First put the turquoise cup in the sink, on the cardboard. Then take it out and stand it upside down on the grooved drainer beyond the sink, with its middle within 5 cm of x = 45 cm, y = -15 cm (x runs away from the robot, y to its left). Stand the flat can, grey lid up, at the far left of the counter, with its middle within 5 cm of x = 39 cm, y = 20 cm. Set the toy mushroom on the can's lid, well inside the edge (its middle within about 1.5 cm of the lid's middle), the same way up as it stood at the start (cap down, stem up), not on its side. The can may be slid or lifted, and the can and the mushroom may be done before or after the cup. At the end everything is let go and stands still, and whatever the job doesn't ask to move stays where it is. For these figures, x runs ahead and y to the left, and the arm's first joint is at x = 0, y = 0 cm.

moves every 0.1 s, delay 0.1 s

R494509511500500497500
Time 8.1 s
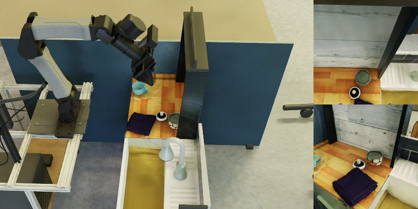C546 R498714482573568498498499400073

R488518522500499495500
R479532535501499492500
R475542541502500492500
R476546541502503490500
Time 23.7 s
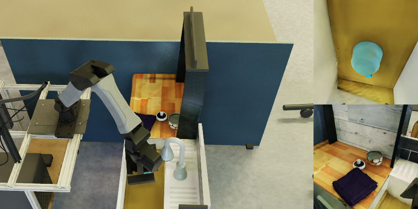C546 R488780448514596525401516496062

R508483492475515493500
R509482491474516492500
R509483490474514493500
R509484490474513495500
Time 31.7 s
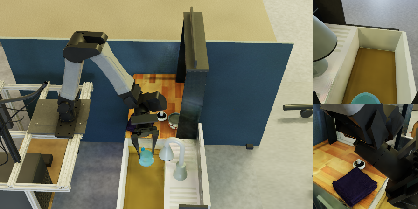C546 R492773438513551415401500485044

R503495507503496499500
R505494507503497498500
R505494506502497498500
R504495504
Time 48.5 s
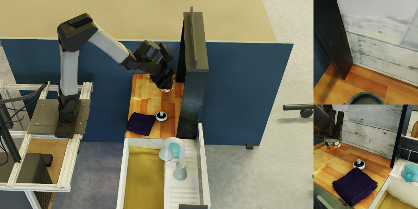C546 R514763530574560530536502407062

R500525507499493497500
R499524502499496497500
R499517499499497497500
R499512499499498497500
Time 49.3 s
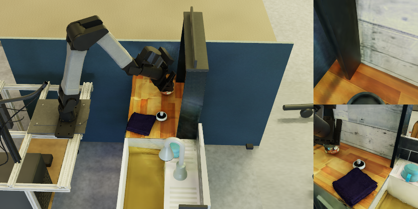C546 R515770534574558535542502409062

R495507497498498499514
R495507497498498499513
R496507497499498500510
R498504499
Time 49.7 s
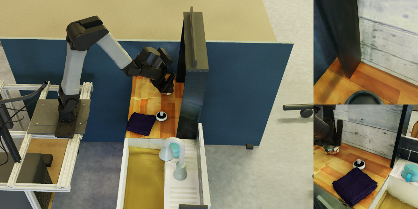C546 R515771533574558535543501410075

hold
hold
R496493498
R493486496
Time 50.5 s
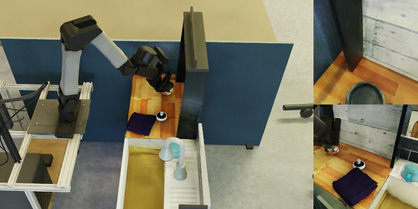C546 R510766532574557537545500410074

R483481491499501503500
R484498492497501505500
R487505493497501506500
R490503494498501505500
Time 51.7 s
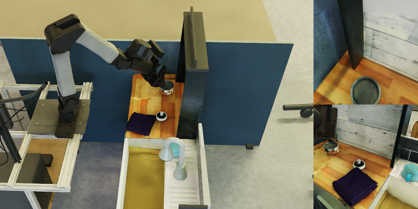C546 R505759530573558536545500411074

R502499499
R501499500
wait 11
R501500484500505502494
R502500468500509504494
R501502447499515507488
R498506434498519510488
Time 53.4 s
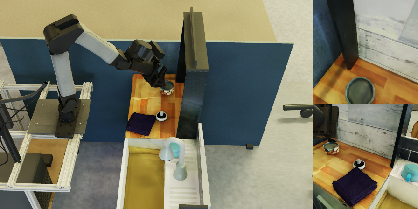C546 R507757525575558533540500408064

R493512431497519513488
R490515432497519515489
R491519443498516514488
R495518454498513512500
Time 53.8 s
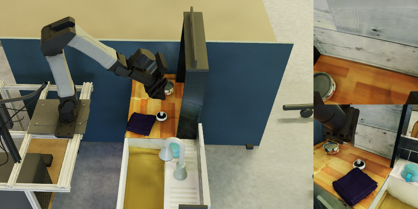C546 R507759499574566512516500401035

R500515474499508508500
R504514487500504506495
R505512496500502504500
R505508498500501503500
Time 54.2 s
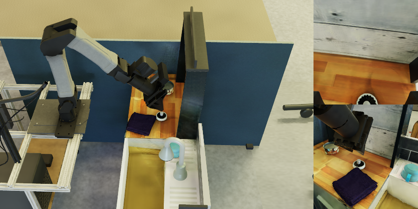C546 R507762493572569507510500400038

R506504499
R506503499
R506503499
R506503499
R505503499
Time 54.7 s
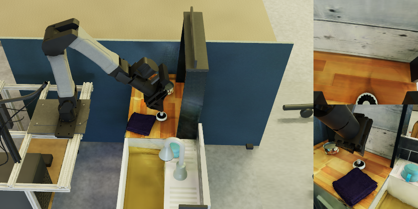C546 R507763493571570507510500400037

R503502499
hold
hold
hold
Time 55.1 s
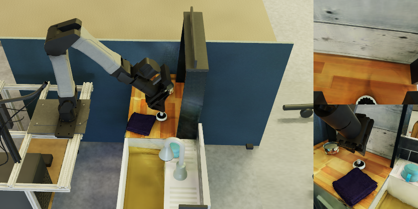C546 R508763493571570507509500400037

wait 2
R500507499
R502513499
R502517499
R504517500
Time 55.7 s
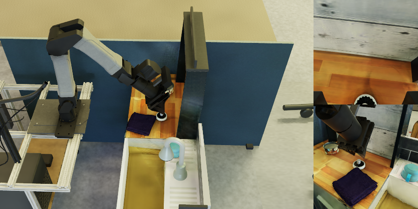C546 R508767492568573506509500400037

R504512500500500497500
R502509501500500496500
R499507500500500497500
R498505500
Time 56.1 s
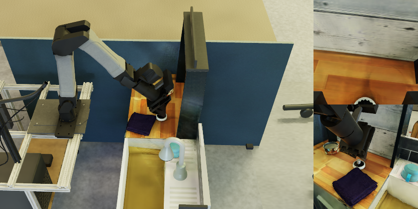C546 R509769492569572506508500400037

R497505501
R496505501
R496506501501500499495
R496505501501500499495
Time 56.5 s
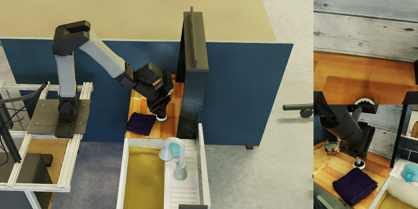C546 R509770492570571506508500400036

R499502501501500499490
R501500501501500499490
R501499501500500499490
R500500501500500500493
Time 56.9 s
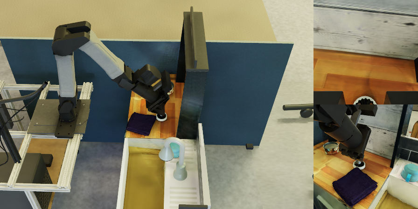C546 R509770492571571506508500400018

R499501501500500501491
R499501501500500501494
R499501501500500501495
R498501500500500501495
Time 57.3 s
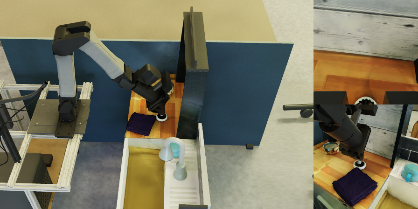C546 R509770492571570506508500400011

R499501500500500501495
R499489503500500501505
R500478507
R500464511
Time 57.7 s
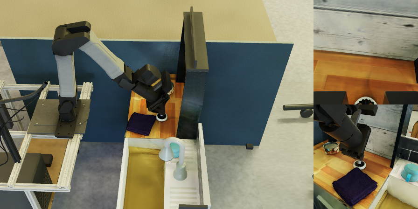C546 R509770492570571505508500400011

R502450516
R507448527
R509454536500499497500
R506471547500499499500
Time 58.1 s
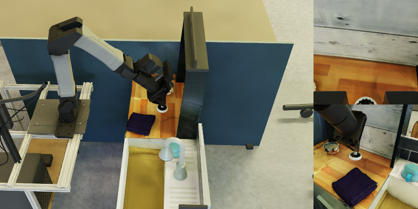C546 R511759500571571507510500400011

R504483552500499501500
R506490554500500501500
R509495554500501501500
R508498549
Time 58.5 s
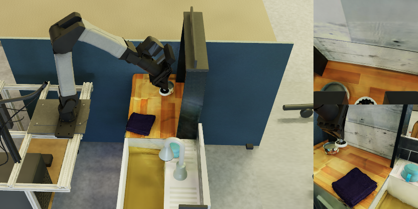C546 R512756517570570511515501401011

R508498544500502500500
R508498530
R507499517
R505497506
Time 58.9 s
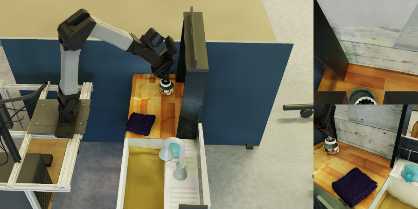C546 R513759532569571511515501401011

R505495503
R506491502
R505491503
R505491503
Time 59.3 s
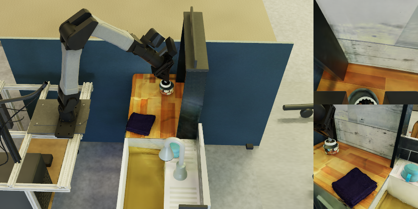C546 R513760532569572510513501401011

R505491503
R504492503
R502496502
hold
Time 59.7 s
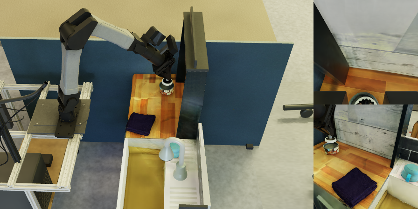C546 R515757532571570510513501401011

R498502500
R498502500
hold
hold
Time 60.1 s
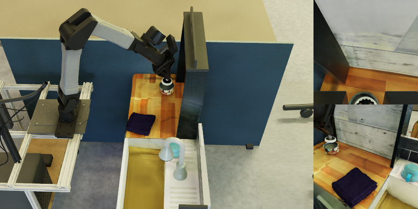C546 R515757532570571510513501401011

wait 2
R500505501
R500509502500499500500
R500512503
R500514503
R501510503
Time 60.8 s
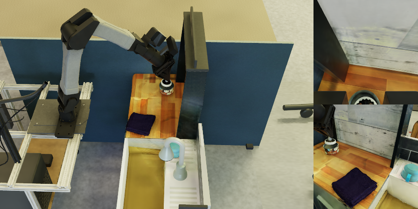C546 R514760533569572509513500401011

R501509502
R500507501
R499507500
R498506500
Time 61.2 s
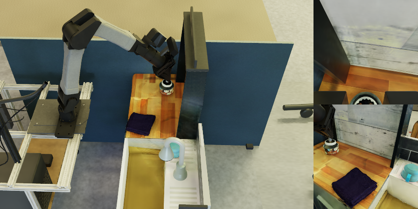C546 R515761533569572510514500401011

R498506499
R498506499500500500523
R498506499500500500523
R498505499500500500516
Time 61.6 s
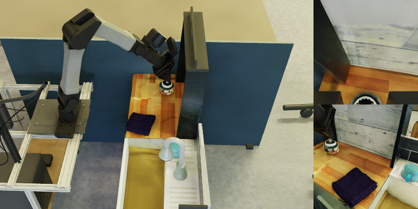C546 R515761533569571510514500401026

R499503499
hold
hold
hold
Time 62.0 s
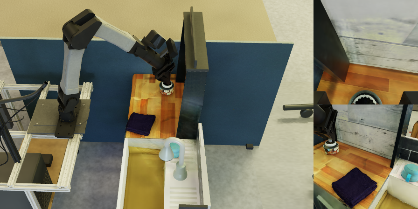C546 R514763533569571510514500401033

hold
R496492500
R493484499
R484469497500500500526
R474454495500500500526
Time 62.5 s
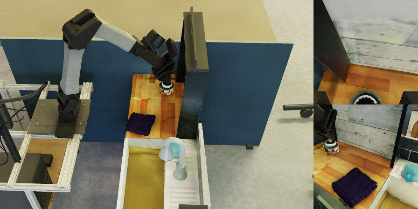C546 R513762534569572510514500401043

R472446494501500499530
R472448493501500499513
R479469492500501501509
R484486491498501503500
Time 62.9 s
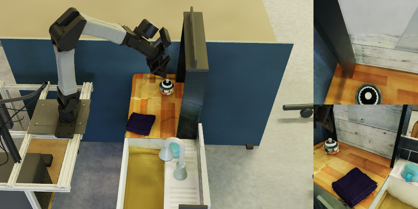C546 R508748534572569512515502401075

R489494492498501504500
R491493494498501503500
R493491496
R495490497
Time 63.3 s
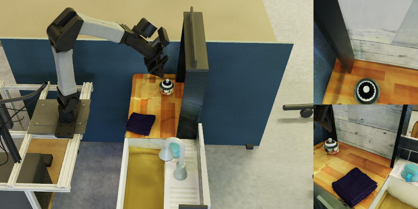C546 R506749533569571510515500401074

R497488498
R500487500
R503486502502500497500
R504489503502500497500
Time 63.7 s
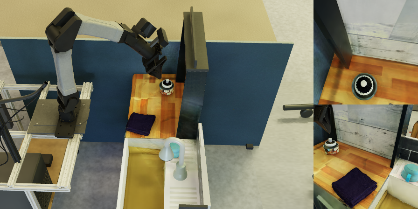C546 R504748531568573509514500401075

R503495502
hold
hold
hold
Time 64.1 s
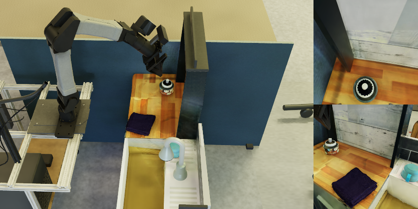C546 R505746532569571510514500401074

hold
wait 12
R500502500
R499502500
R499502499
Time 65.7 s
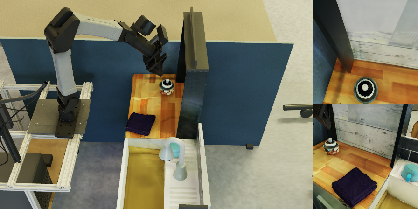C546 R505746532570571510514501401074

R499503499
R499503499
R499503499
R499503499
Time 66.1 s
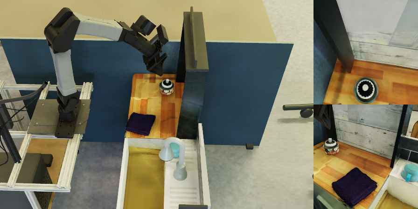C546 R505746532570571510514501401074

R499503499
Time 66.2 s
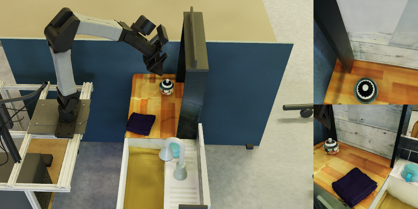C546 R505746532570571510514501401074

done
